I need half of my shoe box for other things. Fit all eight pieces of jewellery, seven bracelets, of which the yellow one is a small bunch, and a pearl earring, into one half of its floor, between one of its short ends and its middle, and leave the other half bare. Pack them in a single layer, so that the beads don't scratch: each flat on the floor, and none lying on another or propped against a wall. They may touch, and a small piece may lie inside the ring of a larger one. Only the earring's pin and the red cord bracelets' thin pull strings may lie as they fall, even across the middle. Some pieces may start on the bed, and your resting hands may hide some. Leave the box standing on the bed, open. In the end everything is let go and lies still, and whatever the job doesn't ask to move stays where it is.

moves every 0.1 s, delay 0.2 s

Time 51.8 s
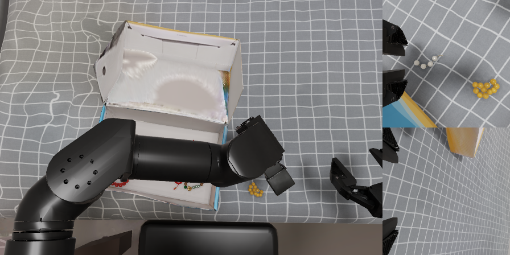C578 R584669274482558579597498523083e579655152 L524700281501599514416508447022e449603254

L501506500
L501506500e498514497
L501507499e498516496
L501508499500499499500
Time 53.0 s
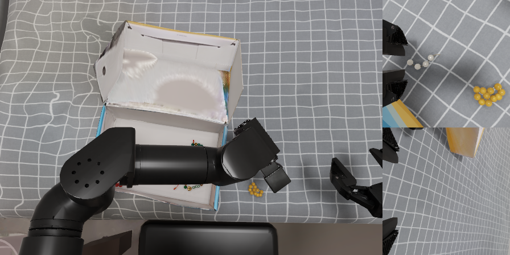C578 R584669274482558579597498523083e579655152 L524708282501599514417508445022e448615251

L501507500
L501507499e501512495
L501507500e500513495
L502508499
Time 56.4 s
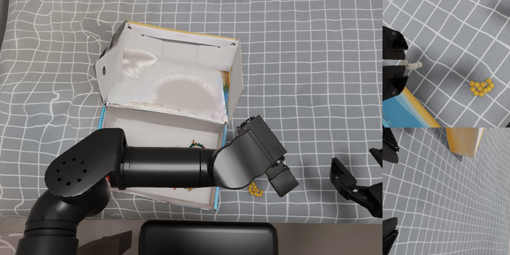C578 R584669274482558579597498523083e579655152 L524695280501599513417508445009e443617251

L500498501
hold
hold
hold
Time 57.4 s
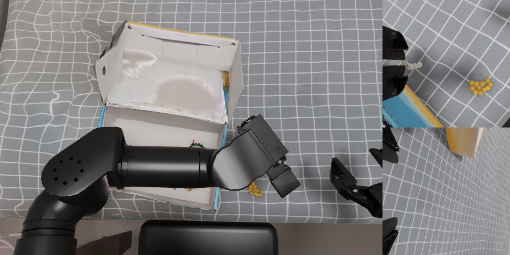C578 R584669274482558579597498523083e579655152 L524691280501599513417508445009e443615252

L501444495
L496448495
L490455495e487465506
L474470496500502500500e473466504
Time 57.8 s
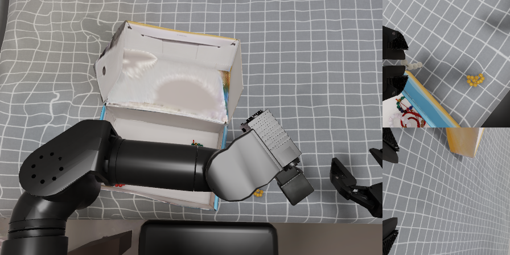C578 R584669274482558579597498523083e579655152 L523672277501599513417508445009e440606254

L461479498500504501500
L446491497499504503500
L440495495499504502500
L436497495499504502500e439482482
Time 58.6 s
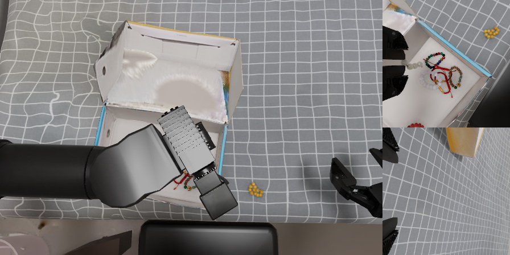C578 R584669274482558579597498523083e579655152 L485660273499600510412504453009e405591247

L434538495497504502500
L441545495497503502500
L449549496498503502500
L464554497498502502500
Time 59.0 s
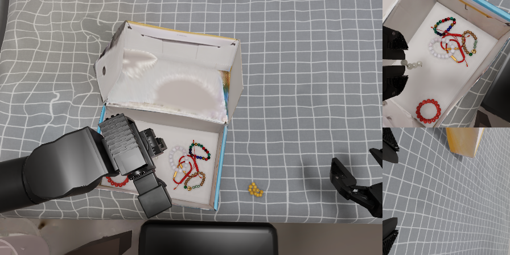C578 R584669274482558579597498523083e579655152 L460671273497600508409501459009e385593232

L475556498
L488544498
L494531497
L497521506
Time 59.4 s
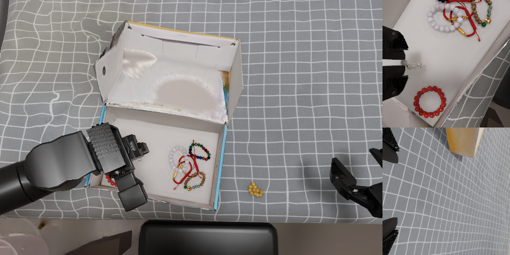C578 R584669274482558579597498523083e579655152 L446691273496600507408499460009e380598226

L493518513
L491517518
L491518518
L492519516
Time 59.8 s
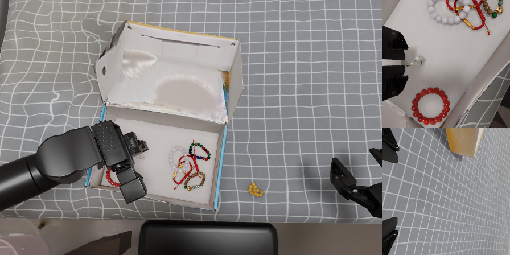C578 R584669274482558579597498523083e579655152 L443700278496600507408499460009e383601228

L492518514e508511506
L494514510e506510504
L496509509
L499505506
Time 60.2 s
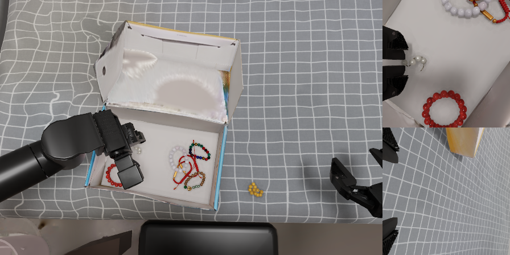C578 R584669274482558579597498523083e579655152 L440706284495600507408498460009e385603231

L499503504
L501503501499501500511
L501502499499501500511
L501501498500500500508
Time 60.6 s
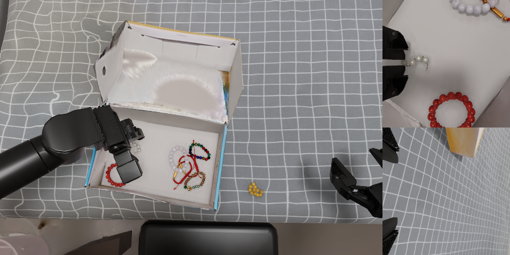C578 R584669274482558579597498523083e579655152 L439707287495600507408498460010e386604231

L501501499
L500502499
hold
hold
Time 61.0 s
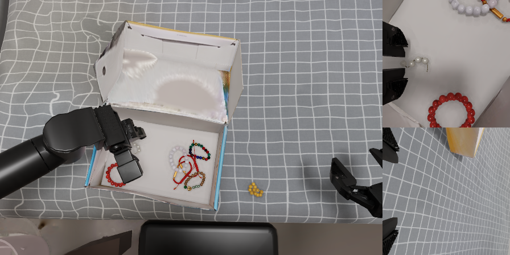C578 R584669274482558579597498523083e579655152 L440707286495600506408498460018e386604232

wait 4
L500497500
L501495500
L501487499
L501480500
L505475501500497499500
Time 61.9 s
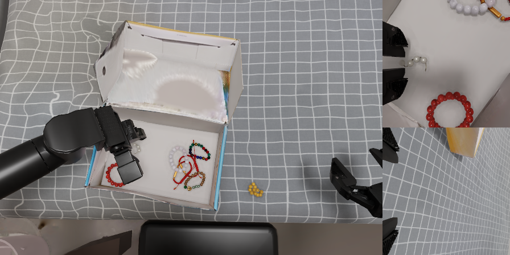C578 R584669274482558579597498523083e579655152 L440707286495600506408498461018e386604231

L510473499501493499500
L520477497502485499500
L529481495501478498500
L541489491501472497500
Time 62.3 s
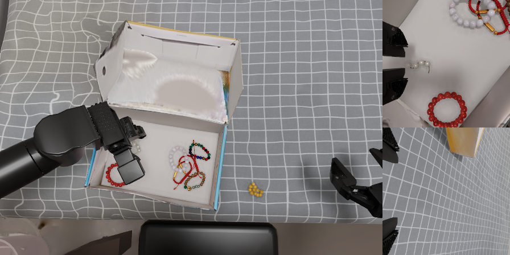C578 R584669274482558579597498523083e579655152 L442698285495600506412498452018e385602231

L547495490501467497500
L550501486501466497500
L550503487501466497500e546532524
L544504488500470497500e546530520
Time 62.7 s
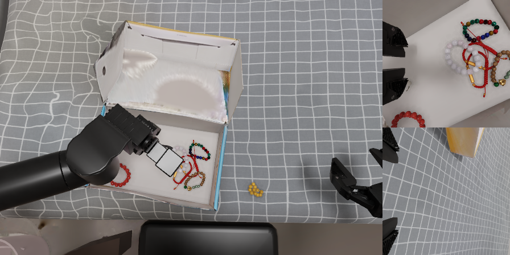C578 R584669274482558579597498523083e579655152 L457693283495600507442503419018e393607236

L539503490500475497500
L525502494500483499500
L517501496500490499500
L507501499500495500500
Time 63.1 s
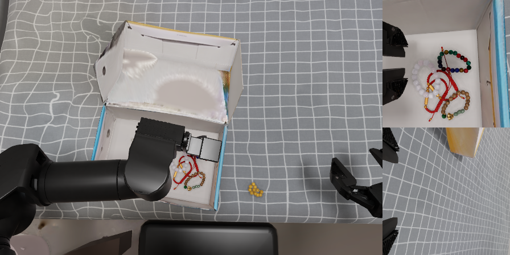C578 R584669274482558579597498523083e579655152 L473695279495600506479505402018e409616244

L503500499
hold
hold
hold
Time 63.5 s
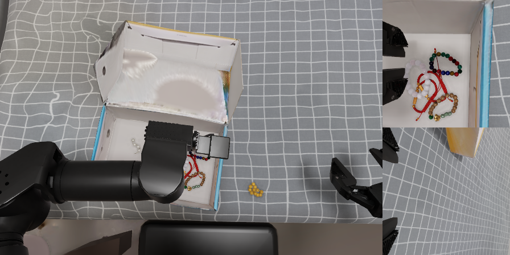C578 R584669274482558579597498523083e579655152 L476695279495600506486505401018e414619245

L500507500
L499513501
L499521500
L500526500
L500525500
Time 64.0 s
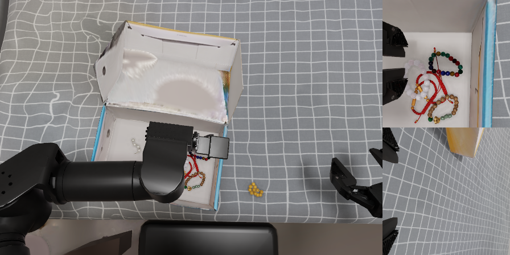C578 R584669274482558579597498523083e579655152 L476700279495600506486505401018e414621244

L500522500
L500516501
L500511499
L500506500
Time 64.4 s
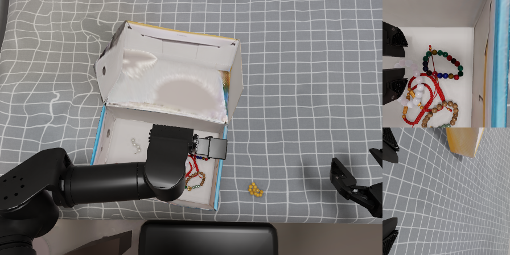C578 R584669274482558579597498523083e579655152 L475709279495600506486505401018e415626242

L501504501
L501502501500501499481
L501500500500501499481e498505496
L500500500500500500487
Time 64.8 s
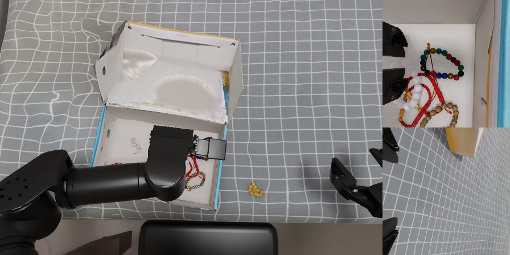C578 R584669274482558579597498523083e579655152 L476710279495600506485505401016e415627241

L500501499500500500488
L500496500500500500488
L500491500
L500479500
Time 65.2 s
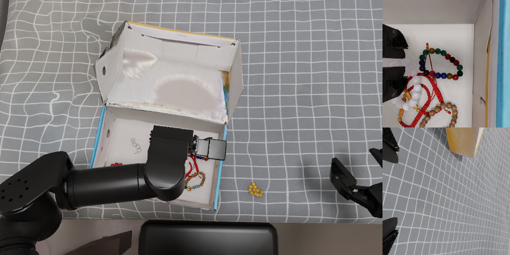C578 R584669274482558579597498523083e579655152 L476710279496600506485505401013e415628241

L500470499
L501462500
L501459500
L501469502
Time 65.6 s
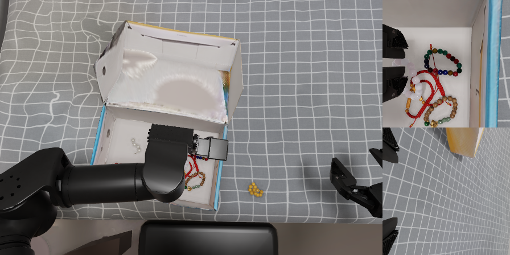C578 R584669274482558579597498523083e579655152 L476701278496600505485504401013e414623243

L501480502
L499492500
L499497501
hold
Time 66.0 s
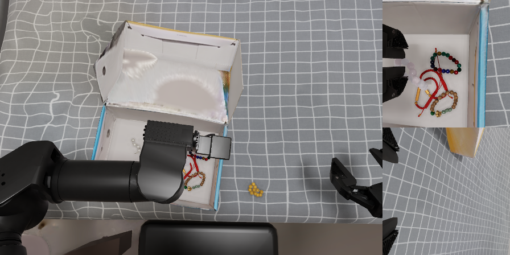C578 R584669274482558579597498523083e579655152 L477691278496600506485505401013e414617246

hold
hold
hold
hold
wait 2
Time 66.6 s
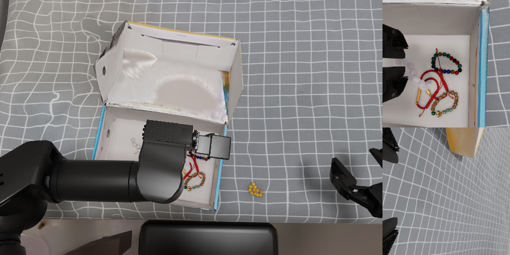C578 R584669274482558579597498523083e579655152 L476690278495600506485505401013e413616246

Le500487505
Le502473510
L500496501e503465512
L501496502e505462512
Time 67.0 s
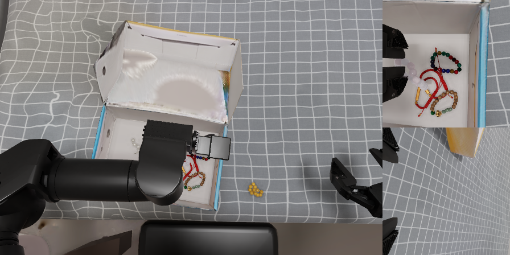C578 R584669274482558579597498523083e579655152 L476691278496600505485504401013e413614247

L499495505e506459511
L498492509503500500490e507455510
L499491512505499500490e510450509
L500492512505499500490e513444509
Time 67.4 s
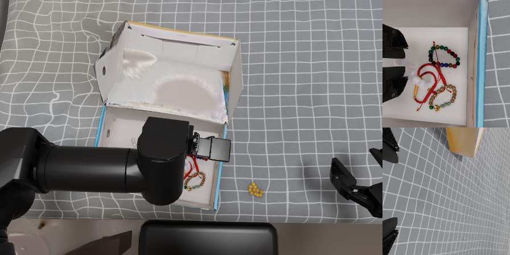C578 R584669274482558579597498523083e579655152 L476692275496600501484501401013e415602251

L501495506503499499490e518436508
L500496504e521430507
L498495505502497500490e518441505
L497494506502496500490e514454503
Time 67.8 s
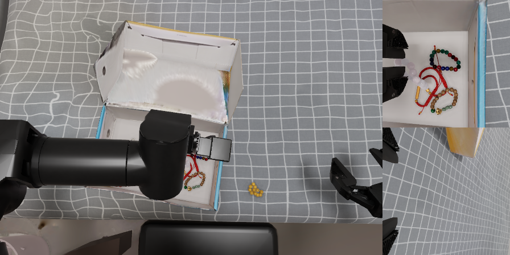C578 R584669274482558579597498523083e579655152 L477692277496600504482503402013e417595252

L497494507503495499490
L497494507503496499490
L499496503501497499490
L500496503501497499490
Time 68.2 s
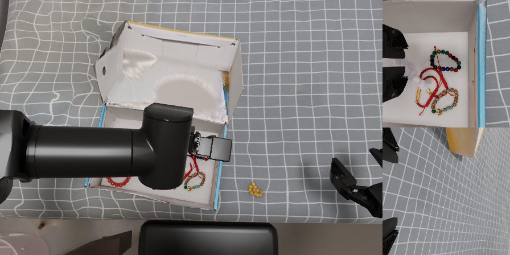C578 R584669274482558579597498523083e579655152 L477691277495600505482504402013e421584253

L500496504502497499490
L501497504502497499490
L501498500501497499490
L501499498
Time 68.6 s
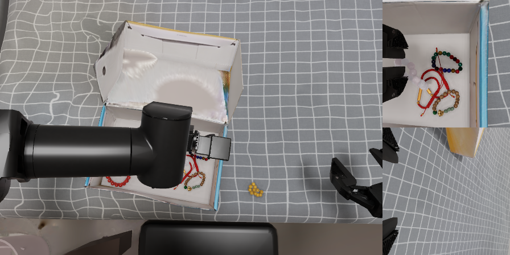C578 R584669274482558579597498523083e579655152 L476691278495600506483505402013e421583253

hold
hold
hold
hold
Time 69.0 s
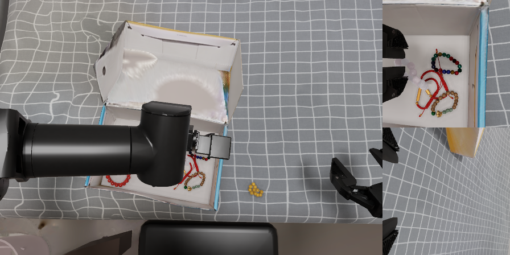C578 R584669274482558579597498523083e579655152 L477690278495600506485505401013e421582253

L498500500500497499490
L496500501500494499490
L490500504500485499490
L487500505500479499490
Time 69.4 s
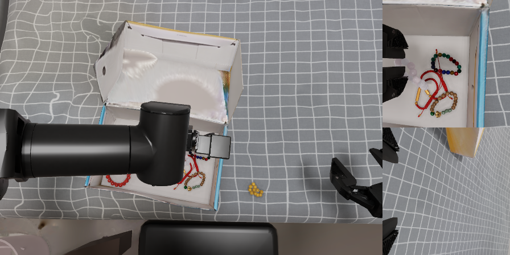C578 R584669274482558579597498523083e579655152 L476690279496600506487506401013e420583253

L483499506500472498490
L481499506501467497490e487511496
L479499505500466497490e486502495
L477498508500466498490
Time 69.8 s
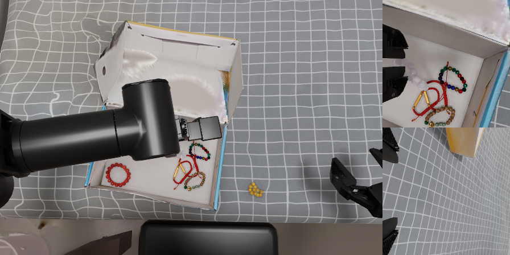C578 R584669274482558579597498523083e579655152 L470690281496600507521508402013e416588252

L476498510501465498490
L476500508501465498490
L476501506500466498490
L476499508500466498490e477495488
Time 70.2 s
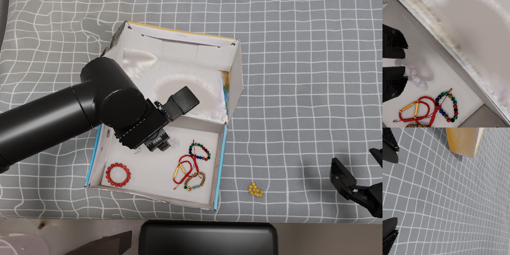C578 R584669274482558579597498523083e579655152 L461689285496600507570508429012e408589249

L479499507501471498490e480495488
L480499506501476499490
L487507502500484499490
L492514502500490499490
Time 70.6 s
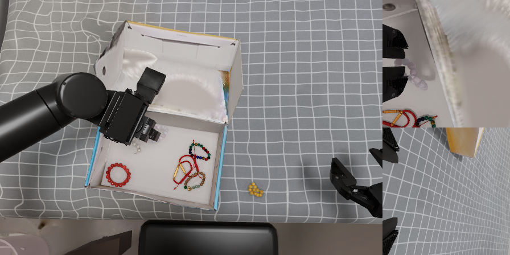C578 R584669274482558579597498523083e579655152 L453688288496600506592506461012e401588245

L491521501499495500490
L487525502
L486525502
L487523500
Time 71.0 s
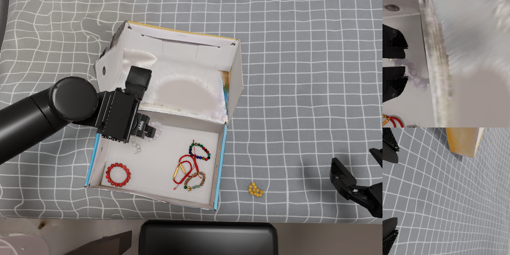C578 R584669274482558579597498523083e579655152 L449694291496600506596506473012e398591243

L490521500
L493520499
L497517498
L498514498
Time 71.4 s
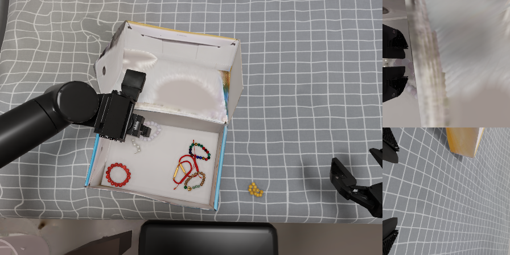C578 R584669274482558579597498523083e579655152 L445702292496600506596506474012e399595244

L499510498
L499507498
L500504498500500500514
L500503498500500500511
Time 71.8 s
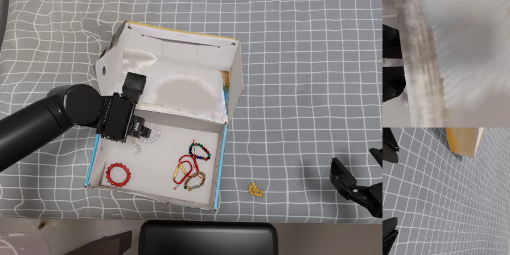C578 R584669274482558579597498523083e579655152 L444706292496600506596506473012e400597244

L500502497499500500508
L500502498
L500502498
L500502497
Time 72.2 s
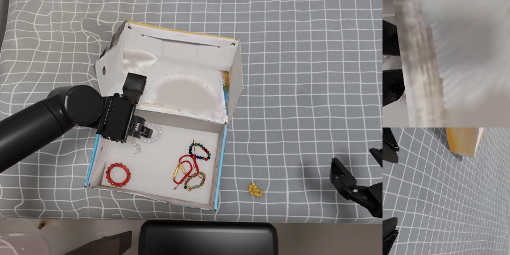C578 R584669274482558579597498523083e579655152 L444707293496600506596506474021e400597244

L500501497
hold
hold
hold
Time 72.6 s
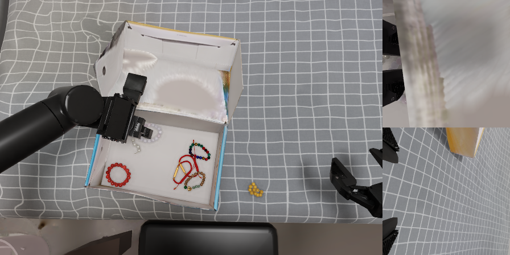C578 R584669274482558579597498523083e579655152 L444707292496600506596506473021e400597244

hold
L500497500
L500495500
L500487500
L501480501
L506475499501503500500
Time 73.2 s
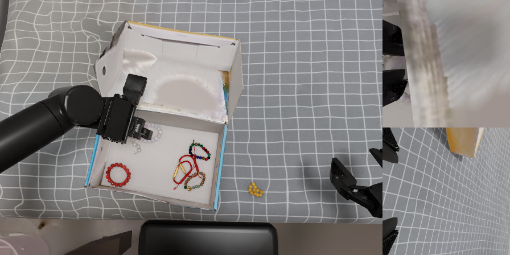C578 R584669274482558579597498523083e579655152 L444706291495600505596506473021e399596244

L511473496501506499500
L522477489501512499500
L529481483501516500500
L539489475501522500500
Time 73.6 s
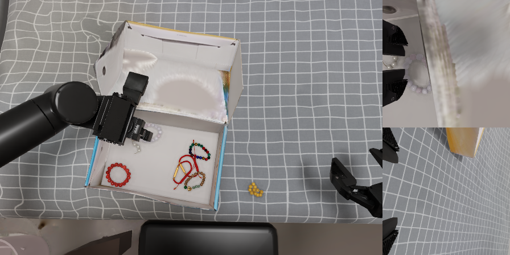C578 R584669274482558579597498523083e579655152 L447698288496600505594505467021e398593243

L545494471501526500500
L548499468500528500500
L548502468500528500500
L547504468501528500500
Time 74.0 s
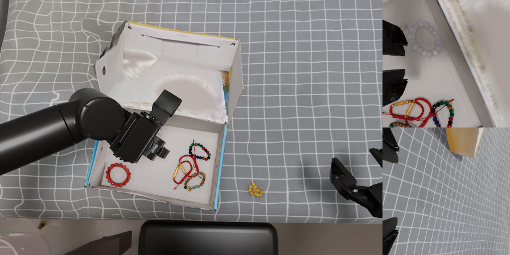C578 R584669274482558579597498523083e579655152 L462694278497600507579506439021e403591246

L547504467501528500500
L542503471500524500500
L536503475500520500500
L524502484501513500500
